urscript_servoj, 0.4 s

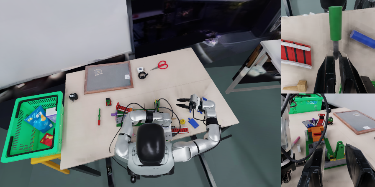R joints -39 -74 36 26 75 -7 81, 303 -177 212, 24 96 -15, 97 -24 2, 29. L joints -90 3 -93 15 -8 6 -70, 178 -103 34, -15 -5 -99, -16 99 -3, 6. Camera -153 31 1095, 51 2 -86, -1 -100 -2
servoj([-0.6868, -1.2830, 0.6366, 0.4568, 1.3024, -0.1196, 1.4117]) # right
rq_move(166) # right
servoj([-1.5759, 0.0558, -1.6296, 0.2613, -0.1453, 0.0962, -1.2170]) # left
rq_move(235) # left

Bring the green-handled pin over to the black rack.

servoj([-0.9002, -1.3379, 0.6524, 0.0155, 1.2101, 0.0562, 1.1161]) # right
rq_move(163) # right
servoj([-1.2880, 0.3210, -1.4732, 0.1338, -0.3183, -0.1569, -1.0589]) # left
rq_move(255) # left
